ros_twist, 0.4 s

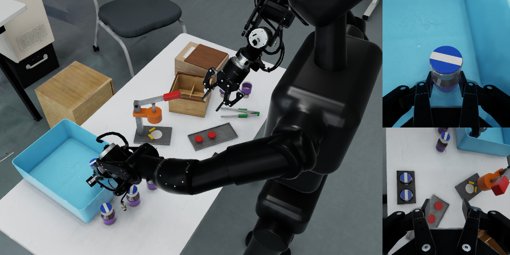R 313 -25 223, 34 44 -83, 94 -12 33, 56. L 556 288 39, 52 -19 -83, -19 -98 9, 42. Camera -55 756 1068, 33 -58 -75, -86 -50 1

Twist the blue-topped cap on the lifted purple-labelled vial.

right_twist: {linear: {x: 0.000, y: 0.000, z: 0.000}, angular: {x: 0.00, y: 0.00, z: 0.00}}
right_gripper: {position: 0.056}
left_twist: {linear: {x: 0.000, y: 0.000, z: 0.000}, angular: {x: 0.00, y: 0.00, z: 0.00}}
left_gripper: {position: 0.057}
